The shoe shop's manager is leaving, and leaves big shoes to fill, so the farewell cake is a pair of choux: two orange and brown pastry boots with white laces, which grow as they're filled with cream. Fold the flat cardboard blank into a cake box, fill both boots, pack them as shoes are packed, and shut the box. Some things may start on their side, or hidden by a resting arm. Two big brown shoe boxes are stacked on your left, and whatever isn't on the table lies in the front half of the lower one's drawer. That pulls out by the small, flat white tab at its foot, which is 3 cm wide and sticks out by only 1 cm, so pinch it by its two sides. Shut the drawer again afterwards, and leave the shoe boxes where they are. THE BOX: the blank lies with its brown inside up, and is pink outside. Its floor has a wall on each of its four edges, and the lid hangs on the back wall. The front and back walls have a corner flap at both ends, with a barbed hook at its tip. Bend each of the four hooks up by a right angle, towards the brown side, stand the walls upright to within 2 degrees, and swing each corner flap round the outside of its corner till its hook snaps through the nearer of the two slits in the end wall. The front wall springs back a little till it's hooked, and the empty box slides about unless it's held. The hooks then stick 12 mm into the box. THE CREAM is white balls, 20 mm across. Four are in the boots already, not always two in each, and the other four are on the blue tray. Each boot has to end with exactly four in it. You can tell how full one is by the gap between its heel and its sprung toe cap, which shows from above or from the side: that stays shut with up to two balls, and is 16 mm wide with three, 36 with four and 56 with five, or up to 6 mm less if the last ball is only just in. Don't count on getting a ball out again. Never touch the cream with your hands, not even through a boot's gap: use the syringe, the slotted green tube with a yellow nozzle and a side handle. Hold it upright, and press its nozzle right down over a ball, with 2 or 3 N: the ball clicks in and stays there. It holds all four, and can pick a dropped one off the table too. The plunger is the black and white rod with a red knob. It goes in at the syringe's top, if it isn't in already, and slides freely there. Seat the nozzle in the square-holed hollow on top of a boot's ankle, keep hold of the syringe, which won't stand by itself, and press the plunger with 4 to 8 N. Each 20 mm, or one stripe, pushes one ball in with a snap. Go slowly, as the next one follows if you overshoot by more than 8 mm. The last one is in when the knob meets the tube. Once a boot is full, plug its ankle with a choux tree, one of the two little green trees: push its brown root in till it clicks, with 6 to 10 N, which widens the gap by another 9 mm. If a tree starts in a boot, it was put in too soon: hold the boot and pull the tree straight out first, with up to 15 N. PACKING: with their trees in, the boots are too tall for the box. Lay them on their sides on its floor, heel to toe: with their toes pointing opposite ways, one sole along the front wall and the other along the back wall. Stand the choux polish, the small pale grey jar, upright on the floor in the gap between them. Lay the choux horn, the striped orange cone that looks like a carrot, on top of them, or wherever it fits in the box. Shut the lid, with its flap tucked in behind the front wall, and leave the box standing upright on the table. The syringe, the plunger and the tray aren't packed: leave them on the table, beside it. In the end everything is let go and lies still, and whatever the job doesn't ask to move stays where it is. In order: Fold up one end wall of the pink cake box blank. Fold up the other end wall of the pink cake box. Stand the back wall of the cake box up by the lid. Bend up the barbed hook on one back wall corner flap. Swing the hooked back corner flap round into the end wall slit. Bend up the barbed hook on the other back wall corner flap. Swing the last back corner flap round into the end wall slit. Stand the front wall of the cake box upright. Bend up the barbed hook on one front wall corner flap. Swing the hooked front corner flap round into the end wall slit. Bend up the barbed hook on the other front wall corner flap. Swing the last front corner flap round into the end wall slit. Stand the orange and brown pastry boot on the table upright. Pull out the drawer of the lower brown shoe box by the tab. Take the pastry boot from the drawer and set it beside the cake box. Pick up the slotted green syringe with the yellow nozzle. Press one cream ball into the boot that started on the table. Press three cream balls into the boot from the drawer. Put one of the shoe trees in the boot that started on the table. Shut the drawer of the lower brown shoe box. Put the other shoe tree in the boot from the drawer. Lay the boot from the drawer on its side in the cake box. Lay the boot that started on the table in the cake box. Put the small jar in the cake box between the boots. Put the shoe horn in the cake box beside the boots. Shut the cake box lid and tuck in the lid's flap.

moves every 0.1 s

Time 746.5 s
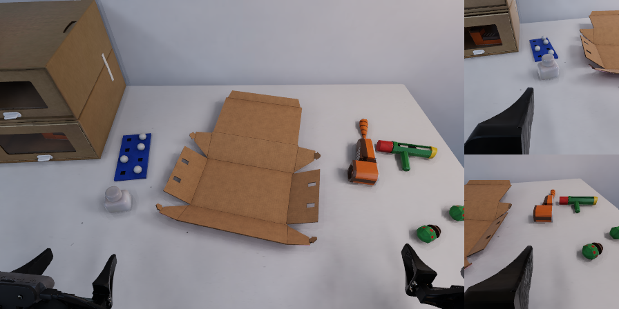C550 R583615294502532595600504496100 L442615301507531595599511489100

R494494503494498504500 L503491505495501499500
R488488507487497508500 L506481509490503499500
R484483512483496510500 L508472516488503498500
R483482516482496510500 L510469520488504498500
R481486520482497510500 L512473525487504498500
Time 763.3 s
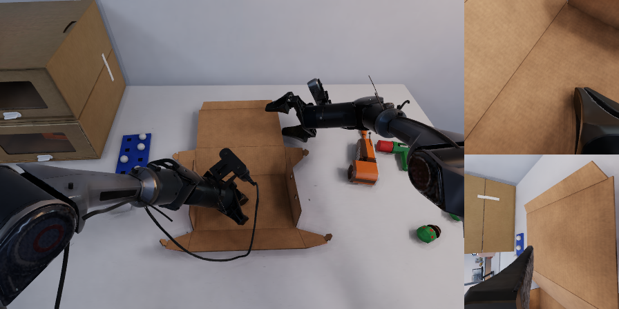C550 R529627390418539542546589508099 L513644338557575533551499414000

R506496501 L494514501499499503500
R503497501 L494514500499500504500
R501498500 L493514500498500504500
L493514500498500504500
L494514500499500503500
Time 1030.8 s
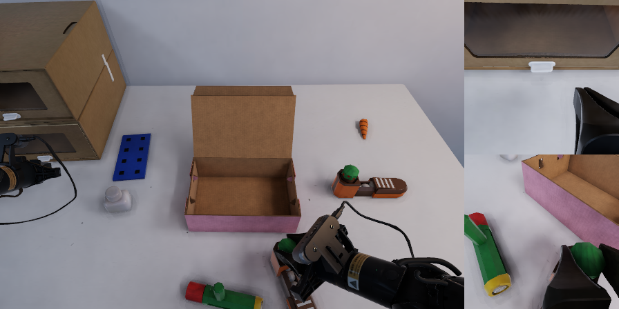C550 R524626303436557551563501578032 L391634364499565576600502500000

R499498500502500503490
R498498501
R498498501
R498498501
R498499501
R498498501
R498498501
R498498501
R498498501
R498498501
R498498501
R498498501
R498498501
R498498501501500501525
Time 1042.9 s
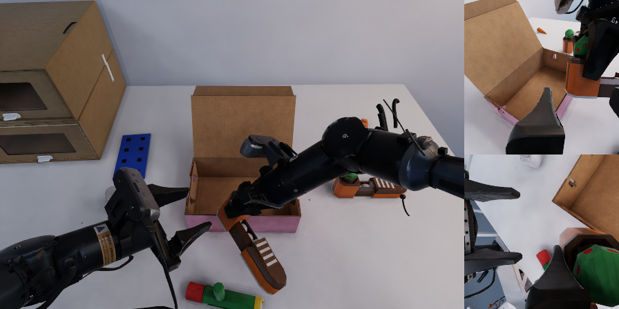C550 R503612315428569499559562551046 L492603310578534553551514415065

R497488501501500503490 L513495496501503500500
R497488501501500503490 L511494498
R497488501500500503490 L510493499502502499500
R497488501500500503490 L509493500
R497488501500500503490 L509493500502502499500
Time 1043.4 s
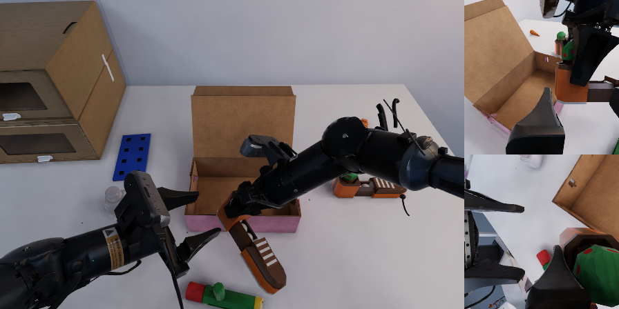C550 R503612315428569499559562551046 L496603307580533550548515413065

R497488500501500503490 L510493500
R497489500501500503490 L507494501
R498490500 L504495503
R498490500 L502496503
R498490500 L502496503
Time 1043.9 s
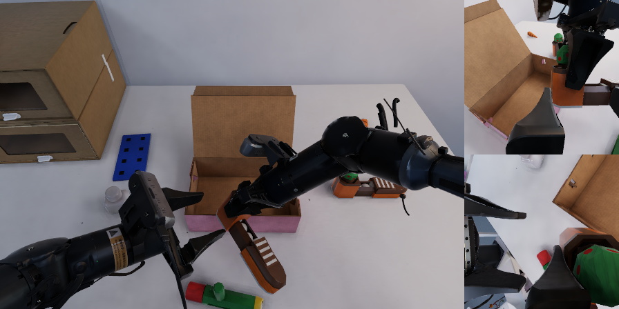C550 R503611315428569499559562551046 L497602306581533549547515413065

R498490500 L502496503
R498490500 L502496503
R498491500 L502496503
R498492500 L502496503
R499494500 L502496504
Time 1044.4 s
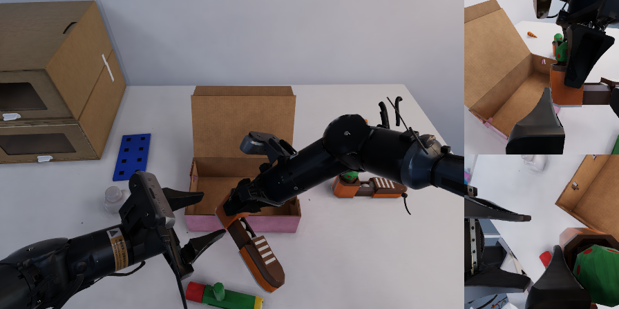C550 R502610315427568499558563551046 L497602306581533549547515413065

R499496500 L502496503
R500498500 L502496503
L502496503
L502496503
L502496503
L502496503
L511500510501500501500
L519504516501500502500
L519505516
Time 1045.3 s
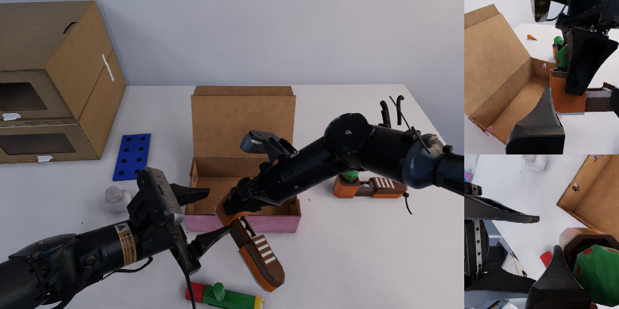C550 R502609315426568499558563551046 L501602308581533549546517413065

L517507515499498502500
L516507514499498503500
L515507513499499503500
L513506512
L511505509
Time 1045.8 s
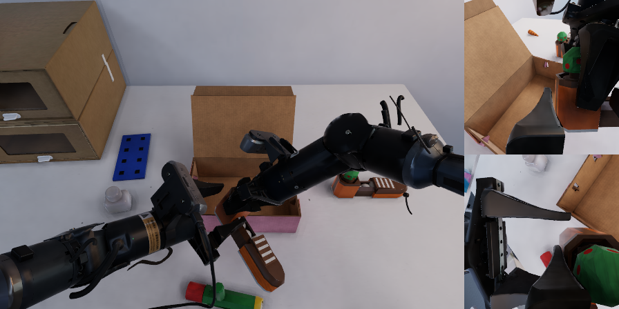C550 R502609315426568499558563551046 L506605312579536550546518413065

L510504507
L510504507
L510504508
L510504508
L509503506
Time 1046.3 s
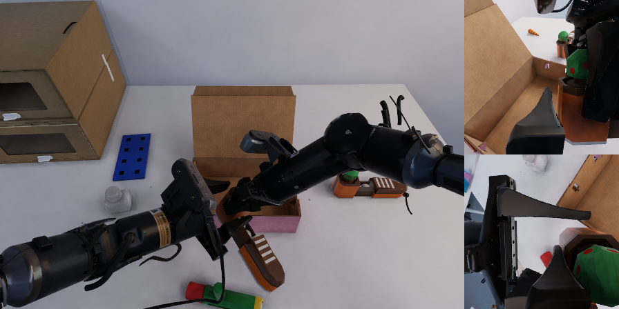C550 R502609315426568499558563551046 L509607315579537550546518413065

L506502504
L505502503
L504501503
L504501502
L504500502
L505500502
L505500502
L504500502
L504501502
L504500503
L504500502
L504501502
L504501502
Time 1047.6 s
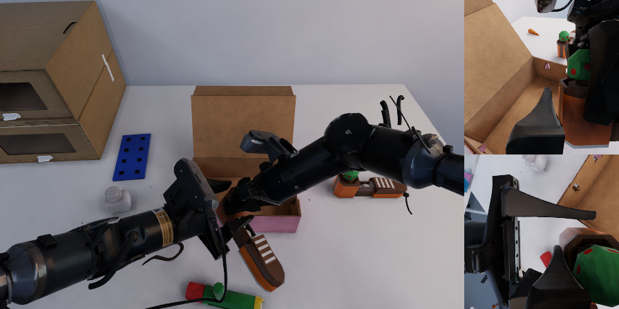C550 R502609315426568499558563551046 L509607315579537550546518413065

L504501502499500500467
L504501502499500500467
R500500500500500500527 L504501502499500500480
R500500499500500500527 L504501502499500500489
R500501499499500500518 L504500502499500499489
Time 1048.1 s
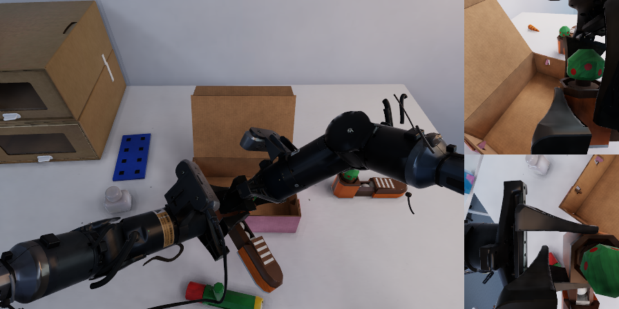C550 R502608315425567500557564552070 L509609315577539550546518413044

R501505499 L505495502500500498489
R501506499 L505493502
R502507500 L505493502501501497490
R502507500 L505492502501501497490
R513496500 L505492502501500497490
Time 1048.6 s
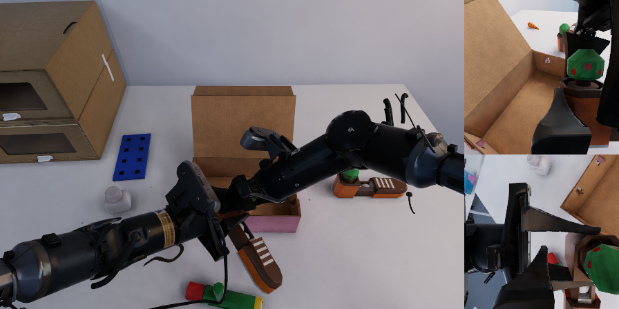C550 R502607315425566500557565551072 L509610315577540550546518413044

R523486500 L505491502501500497490
R522487500 L505491502501501497490
R526489501502502497500 L503490506498496498490
R530491503505505497500 L500488509495490500490
R534495506509510497500 L498486512492486501490
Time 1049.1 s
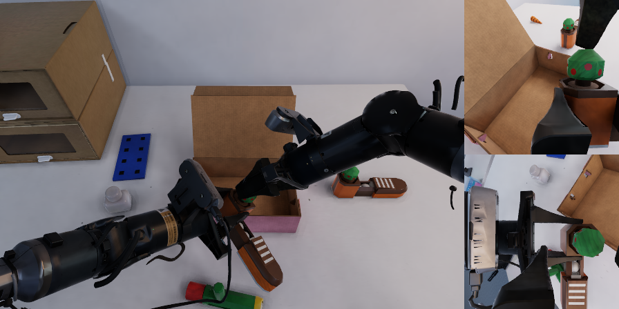C550 R511597316424564506557563552072 L508611317573545552550517415044

R535501508511513496500 L496483513491484501490
R534504511513515496500 L496482513490483500490
R534504515515517496500 L496483512489483500490
R535504516516517496500 L496485512488483500490
R535504516516518496500 L496486511487483500490
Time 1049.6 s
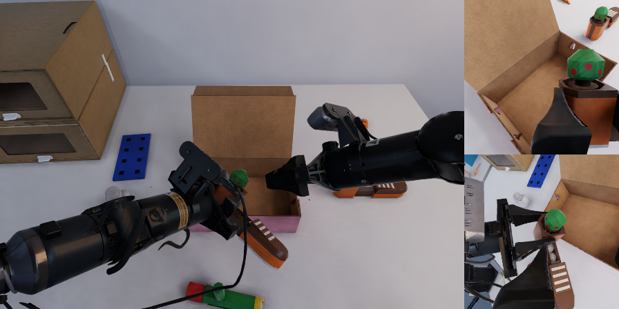C550 R523593318428561533568553550072 L505609323555558560569509428044

R536507516515517496494 L497490510486483500490
R536509516514517495494 L498495510485483501490
R536514516512517494500 L498500509484483501490
R536516516511518494500 L498502509484482502490
R537522516509517493500 L499504508484483502490
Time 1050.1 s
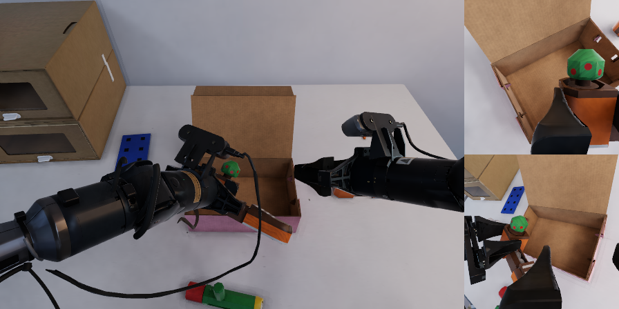C550 R535595323441555559581541542066 L502610329536574556584500446044

R538525515508517492500 L499506508483483503490
R538530515506517491500 L498508508483484503490
R538533514505518490500 L498509508483484503490
R528526510503512492500 L498505507489488501490
R527529509501511491500 L498505506490489501490
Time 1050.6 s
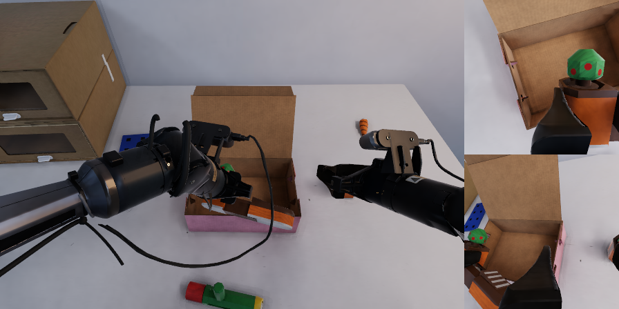C550 R547602328460552575591531527066 L500616332520587544593496464044

R527536509499510488500 L498506507489488502490
R525536507498509489500 L499504507490489502490
R526538507497509487500 L498505507490489502490
R525537507497509487500 L498505507490489502490
R525537506497509486500 L498505506490489502490
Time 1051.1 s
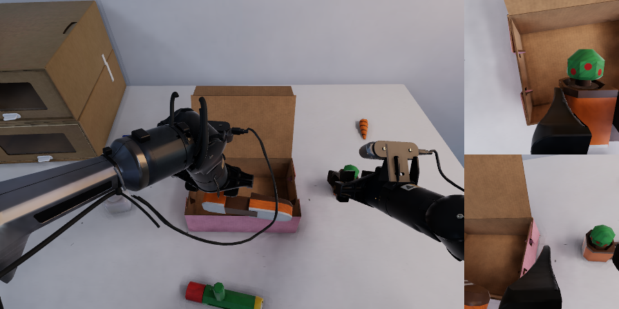C550 R556612331476557579597520515066 L498621335510594532598497478044

R518529503497506489500 L499502504493492501490
R516526502497505490500 L499501504495493500490
R515524501496504491500 L500501504495494500490
R515525501496503490500 L500501505495494500490
R514524500496503491500 L500500504496494500490
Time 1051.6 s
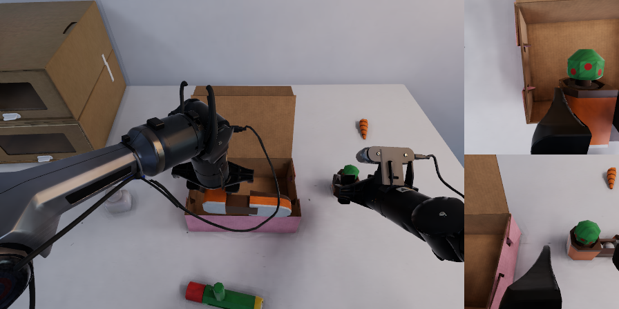C550 R561618333486559579599512508066 L497624336505597525599498486044

R513522499497503492500 L500499503497495500490
R511520499497502492500 L500499503497496500490
R511519498497502492500 L500499503497496500490
R510519498497502492500 L500499504497496500490
R510519498497502493500 L499499503498496500490
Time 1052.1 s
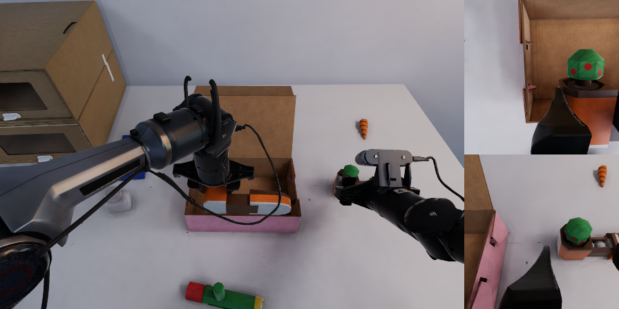C550 R563621334492561579600507505066 L496625337503598520600499491044

R508517497497501494500 L499499503499497500490
R506515497497500495500 L500497502
R505513497497500495500 L501496502
R505513497497500495500 L501496502
R505512497498500496500 L501496502
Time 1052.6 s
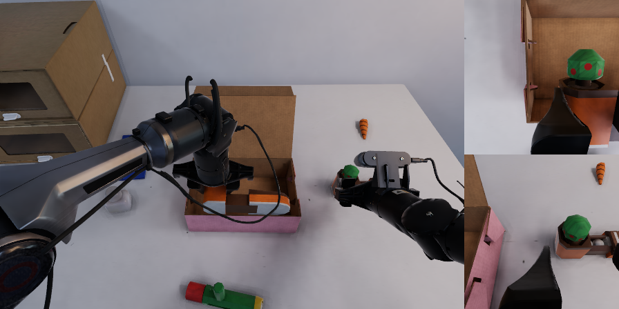C550 R564622334494562579600505504066 L496625337502598520600500492044

R504512497498500496500 L501496502
R504512497498500496500 L501496502
R504512497498499496500 L501496502
R504512496498499496500 L501497502
R504512496497499496500 L501498502
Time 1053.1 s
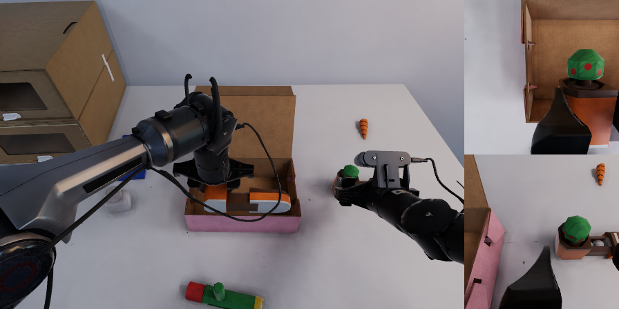C550 R564622334493561579600505504066 L496624337502598520600499492044

R505512496497500496500
R505512496497500496500
R504512496497500496500
R504512497498500496500
R504511497498500496500
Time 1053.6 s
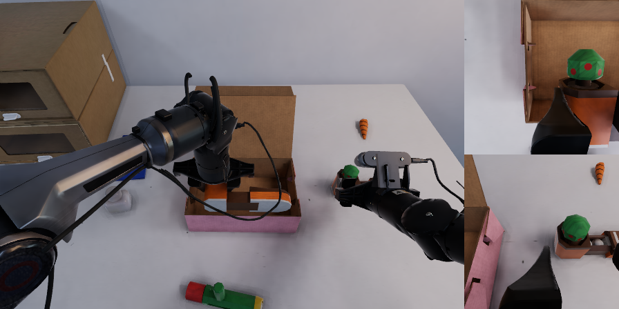C550 R564622334494561579600505504066 L496624338502598520600499493044

R504511497498500496500
R504512497498499496500 L500512502498501500490
R504512497498500496500 L501523504497502501490
R503512496497500496500 L501531504497502501490
R504512496497499496500 L501533503
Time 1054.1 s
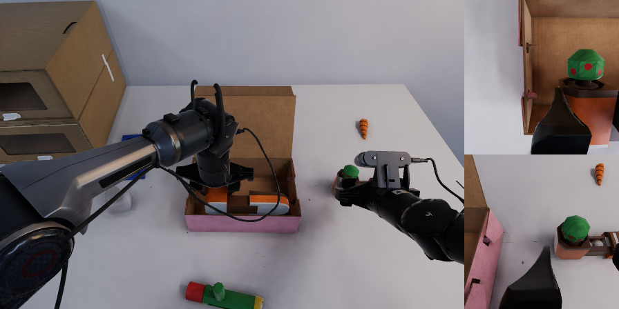C550 R564622334494561579600505504066 L496631338501599517600500493044

R504512496497500496500 L501523500
R503511497498499497500 L501521499
R503511497498499496500 L501519500
R503512496498499497500 L501519500
R504512496497500496500 L500518499
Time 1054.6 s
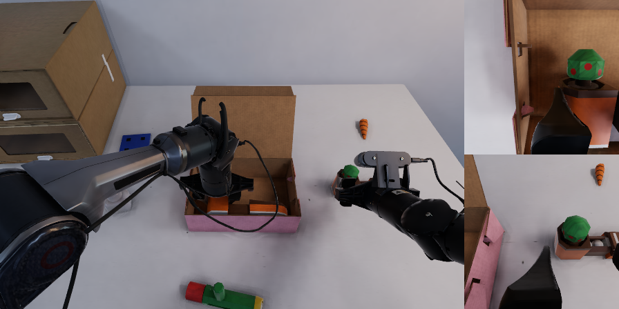C550 R564622334494561579600505504066 L497639338502599516600500492044

R504512496497500497500 L499515498
R504512496497499496500 L499513498
R503511497497500496500 L499512498
R503511497498499496500 L500512498
R503511497498499496500 L500512497
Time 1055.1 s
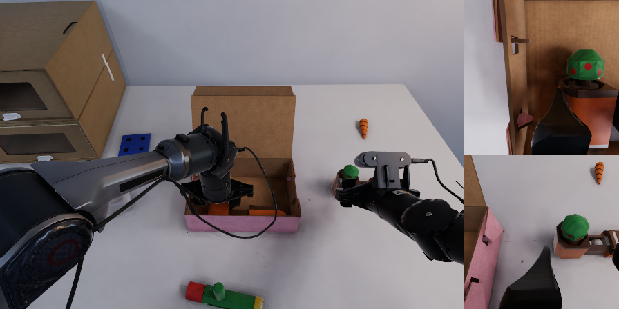C550 R564622334494561579600505504066 L497643338502599516600499493044

R503511497498499497500 L500511497
R503511497498499496500 L499509497
R504511497498500496500 L498509496
R504512496497500496500 L497508495
R504512496497500496500 L497508496
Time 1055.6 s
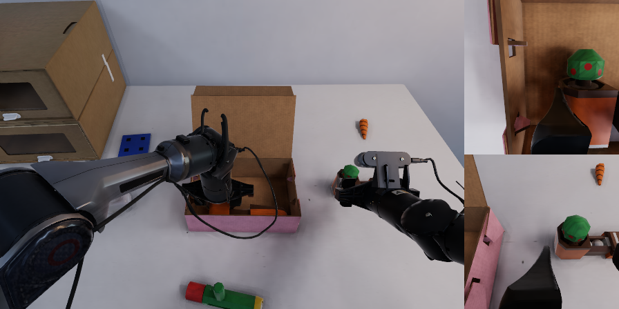C550 R564622334494561579600505504066 L497643338503598517600498493044

R504512496497500496500 L497508496
R503511497498499496500 L497508496
R503511497498499496500 L497508496
R503511497498499497500 L497508496
R503511497498499497500 L498508496
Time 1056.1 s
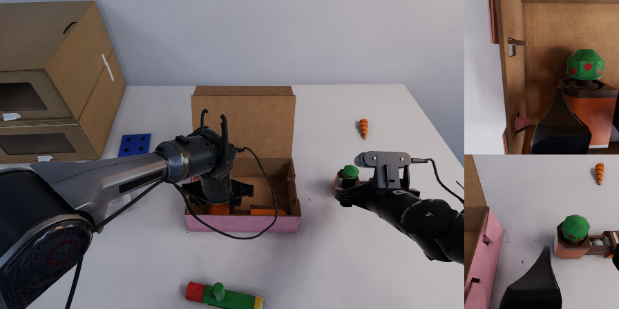C550 R564622334494561579600505504066 L497643338504598518600498493044

R503511497498499496500 L498507496
R504512496497500496500 L498507496
R504512496497500496500 L498507496
R504512496497500496500 L498507496
R503511497498499496500 L498507496
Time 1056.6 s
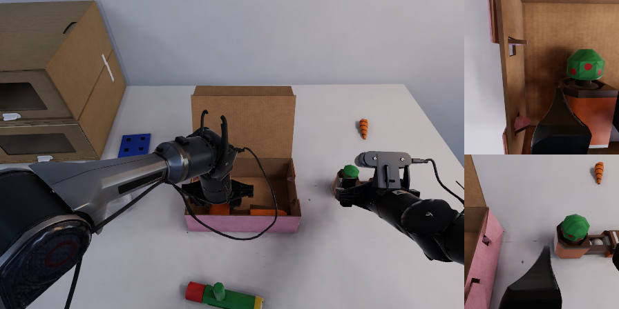C550 R564622334494561579600505503066 L497643338504598518600498493044

R503511497498499496500 L498507496
R503511497498499496500 L498507496
R503511497498499496500 L498507496
R503511497498499496500 L498507496
R503511497498500496500 L498507496
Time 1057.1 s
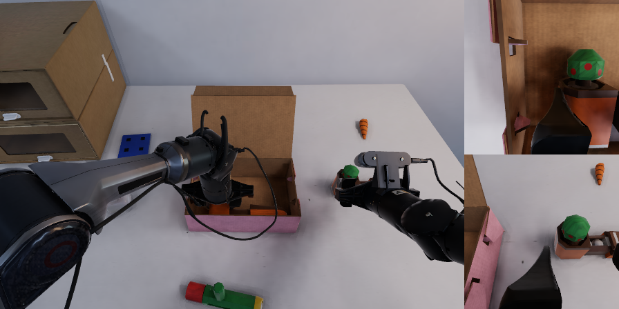C550 R564622334494561579600505504066 L497643338504598518600498493044

R506523504496500495500 L498507496499501502515
R508534511495500493500 L498507496499501502515
R507537519496500494500 L498496495499501501510
R505532526499500495500 L500481495
R503525524500500497500 L500469494
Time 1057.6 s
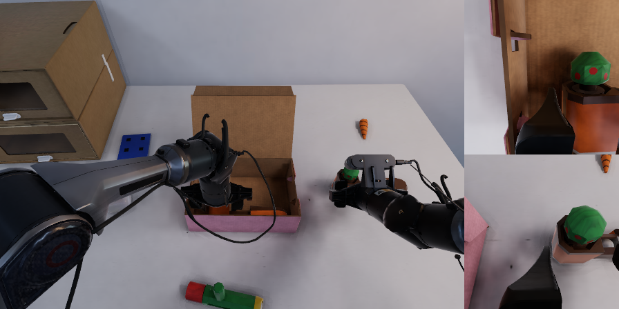C550 R566632340497565576600501503066 L496644337502598517600500493057

R502520519 L501462495
R502515512 L502464497
R502511507501499497500 L503467499
R502508503500499497500 L503471499
R502507501 L504472499
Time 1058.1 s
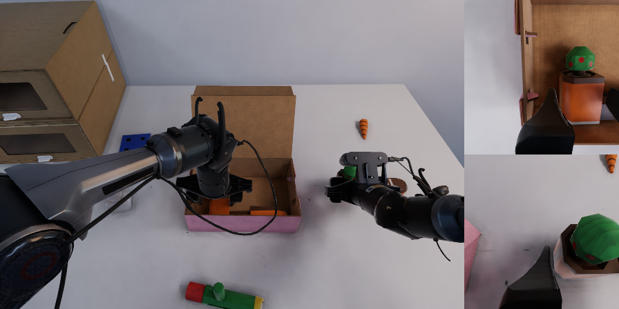C550 R566635344498565576600501503066 L495635336501599517600501493057

R502506500 L504474499
R502507500 L504476498
R502507500 L504478498
R502507499 L504479499
R503508499 L504478499
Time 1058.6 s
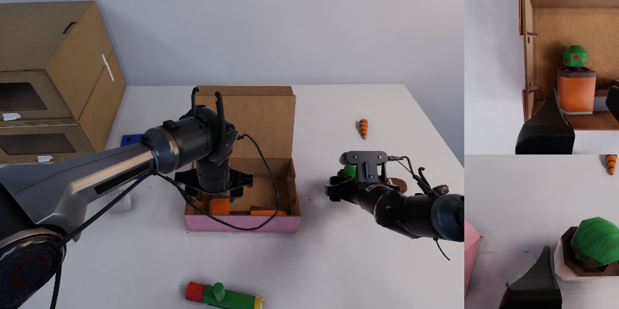C550 R566635344498565576600501503066 L495631336500599517600501493057

R503508499 L503479499
R503508499 L503482499
R502508499 L504485499
R502508499 L504486500
R502508499 L504487500
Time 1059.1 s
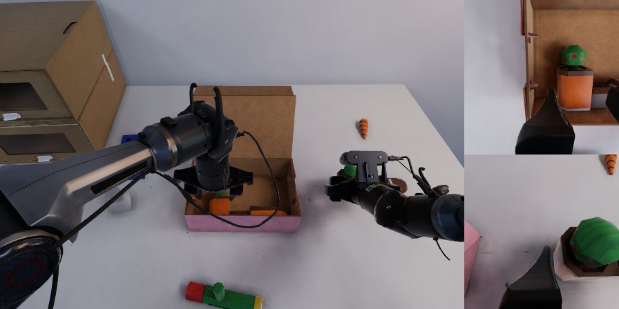C550 R566635344498565576600501502066 L495629336500599517600501493057

R502508499 L504487500
R502508499 L504487500
R502508499 L504487500
R502508499 L504488500
R502508499 L504488499
R502506499 L504488499
R501504499 L503488499
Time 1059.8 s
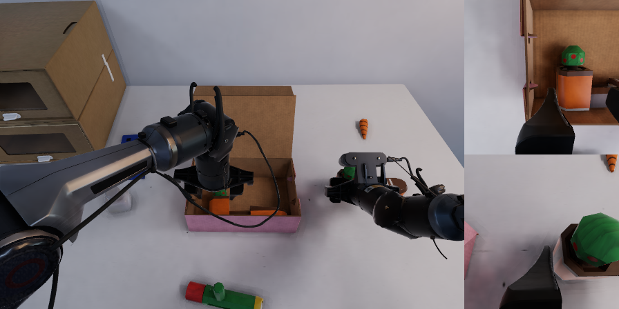C550 R566636345498565576600500503066 L496629336500599517600501493057

R501502499 L503488499
R501502498 L503488499
R501502498 L503488499
R501502498 L503488499
R501502498 L503490500
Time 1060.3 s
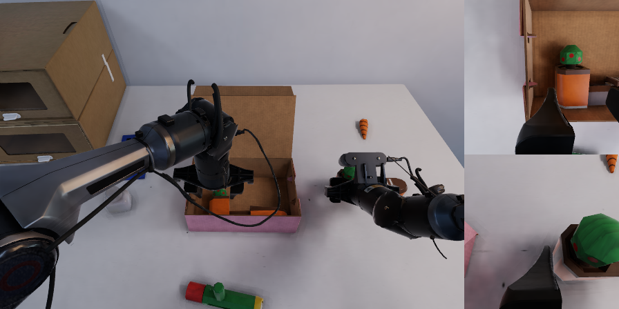C550 R566636345498565576600499503066 L496627335502598517600500492057

R501502498 L502493500
R501503498 L501497500
R501503498 L501498500
R501503498
R501503498
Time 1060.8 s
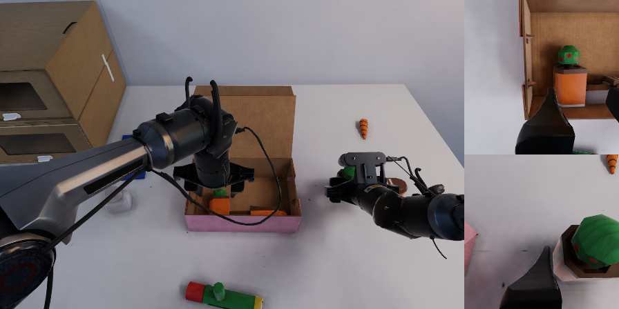C550 R566636345498565576600499503066 L496626335502598518600499492057

R501503498
R501503498
R501502498
R501502498
R501502498
R501501498
R501501499
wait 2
R500499500501500501500 L485500501501495501500
R499497500 L470499502502489501500
R499497500501500502500 L465500502503487502500
R499496501501500502500 L459502504504485502500
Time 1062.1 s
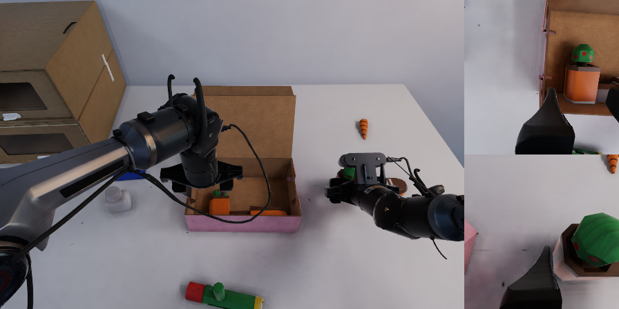C550 R566636345498565576600499504066 L489624335500598519600500501057

R498494501502501503500 L455502506505484502500
R498493501502500503500 L460502505505486502500
R498494501502500502466 L459502505505485502500
R499494500501500501466 L456502506505484502500
R499495500501500501481 L461502505504486502500
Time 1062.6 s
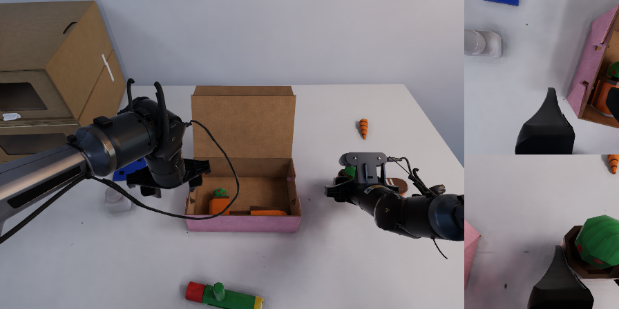C550 R566636345497564577600501503044 L472623337494597524598501521057

R500489499500500500489 L460502505505486502494
R502483498500500499489 L456502505505485502494
R502482498500500498489 L460502504504486502500
R502479500501498497490 L459501504504486502500
R501477502501495496490 L456502503505485503500
